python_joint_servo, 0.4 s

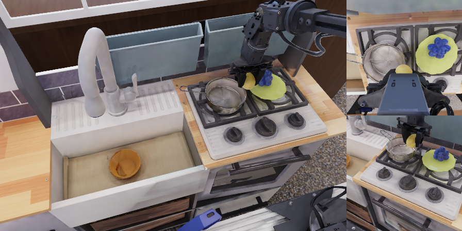R joints 2 13 11 1 67 4, 332 21 85, -1 0 -100, -3 -100 0, 30. Camera -13 282 482, 58 -15 -80, -24 -97 1
arm.servo_j([0.039, 0.222, 0.185, 0.019, 1.170, 0.073])
arm.gripper.move(0.030)

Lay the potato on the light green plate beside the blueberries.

arm.servo_j([-0.105, 0.208, 0.228, 0.019, 1.146, -0.081])
arm.gripper.move(0.016)
